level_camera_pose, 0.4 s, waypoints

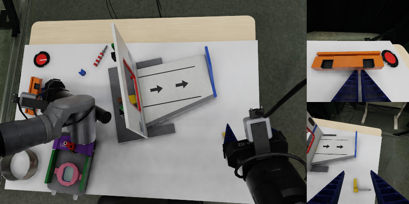R 119 655 85, -17 66 73, 97 0 22, 58. L -484 838 230, -76 49 42, 29 -33 90, 8. Camera 856, -13 97 21, 99 13 0
R530664271483566573597500522058 L379709307424549542529467590008

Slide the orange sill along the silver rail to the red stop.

L381699306428554544537475590000
